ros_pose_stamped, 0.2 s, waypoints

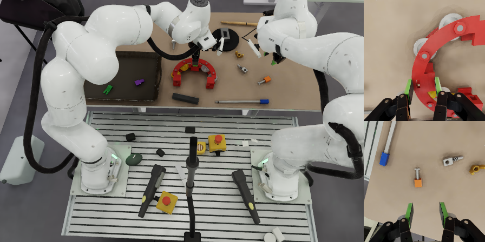R 411 -342 151, 4 -8 -100, 87 50 0, 53. L 454 -17 63, 0 0 -100, -100 5 0, 43. Camera -313 9 1073, 41 2 -91, 4 -100 -1
right_pose: {position: {x: 0.4113, y: -0.3419, z: 0.1511}, orientation: {x: 0.500, y: 0.865, z: -0.025, w: 0.039}}
right_gripper: {position: 0.0526}
left_pose: {position: {x: 0.4539, y: -0.0172, z: 0.0633}, orientation: {x: 0.688, y: -0.726, z: -0.001, w: 0.002}}
left_gripper: {position: 0.0427}

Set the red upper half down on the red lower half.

right_pose: {position: {x: 0.4113, y: -0.3417, z: 0.1509}, orientation: {x: 0.500, y: 0.865, z: -0.020, w: 0.040}}
left_pose: {position: {x: 0.4534, y: -0.0164, z: 0.0527}, orientation: {x: 0.688, y: -0.726, z: 0.000, w: 0.003}}
left_gripper: {position: 0.0026}
